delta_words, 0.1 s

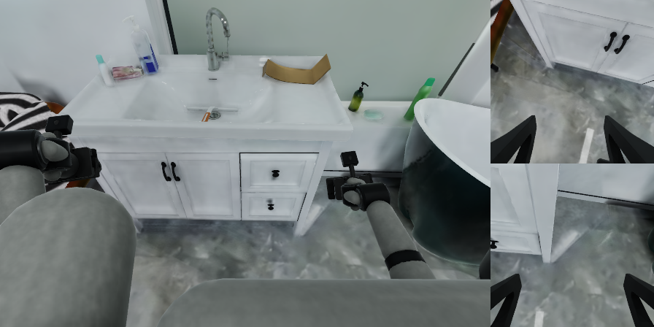R 331 637 515, 11 69 72, 98 -17 2, 89. L -401 446 410, -15 79 60, 97 1 24, 59. Base. Camera 490, 0 72 69, 100 0 0

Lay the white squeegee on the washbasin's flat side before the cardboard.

R tipaway 0 L right 0 open 1 B510497494
